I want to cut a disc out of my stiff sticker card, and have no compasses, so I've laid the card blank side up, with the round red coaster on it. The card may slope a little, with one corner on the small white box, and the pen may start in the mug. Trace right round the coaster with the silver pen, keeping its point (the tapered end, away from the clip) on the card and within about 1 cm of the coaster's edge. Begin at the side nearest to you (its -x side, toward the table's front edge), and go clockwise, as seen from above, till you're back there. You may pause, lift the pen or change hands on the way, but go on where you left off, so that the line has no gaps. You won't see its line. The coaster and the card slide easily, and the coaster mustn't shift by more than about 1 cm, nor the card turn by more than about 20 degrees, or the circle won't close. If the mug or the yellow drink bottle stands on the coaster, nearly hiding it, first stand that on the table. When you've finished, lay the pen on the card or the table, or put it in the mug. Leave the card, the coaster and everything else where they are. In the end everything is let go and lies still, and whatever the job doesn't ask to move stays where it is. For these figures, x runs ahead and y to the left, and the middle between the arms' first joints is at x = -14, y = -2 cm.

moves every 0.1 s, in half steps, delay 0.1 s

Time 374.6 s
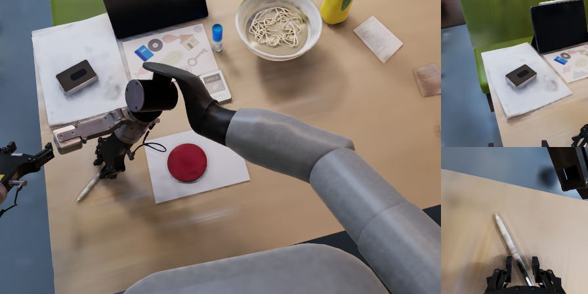C569 R431701311444577468451500587027e538634297 L401679317502562578600499499071e423659193

R498502498500500500488
R500502498500500500493
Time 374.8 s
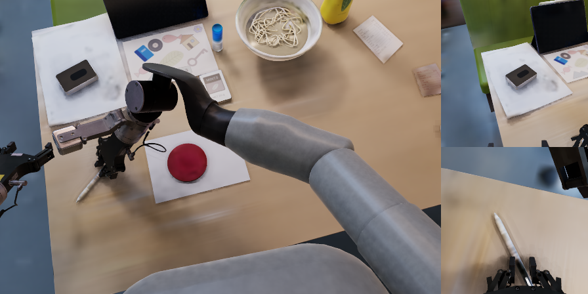C569 R431701311444577469451500587018e538634297 L401679317502562578600499499071e423659193

R500502498500500500492
R500504498500500500495
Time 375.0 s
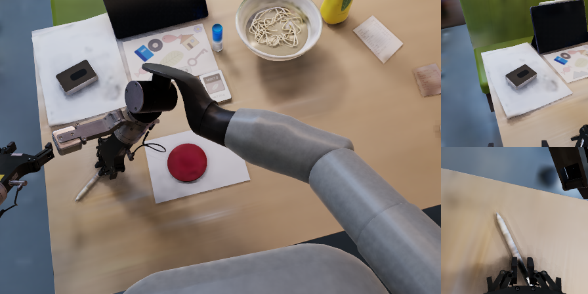C569 R431701311444577469451500587013e538634297 L401679317502562578600499499071e423659193

R500504498500500500488
R502502498500500500489
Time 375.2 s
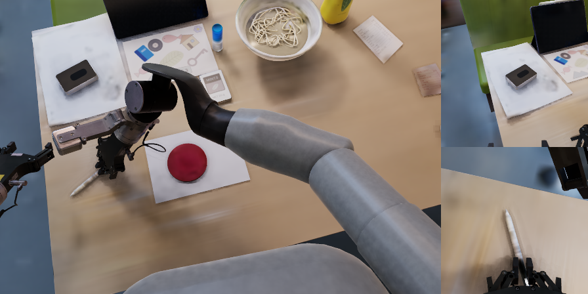C569 R431701311444577469451499587009e538634297 L401679317502562578600499499071e423659193

R502502498498500500491
R502504498498500500491
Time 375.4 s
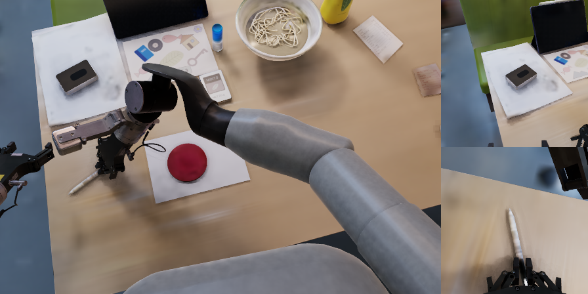C569 R431701311444577469451499587009e538634297 L401679317502562578600499499071e423659193

R500502498500500500491
hold
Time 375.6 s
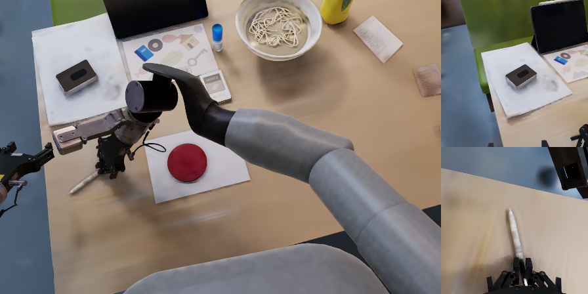C569 R431701311444576469451499587009e538634297 L401679317502562578600499499071e423659193

hold
hold
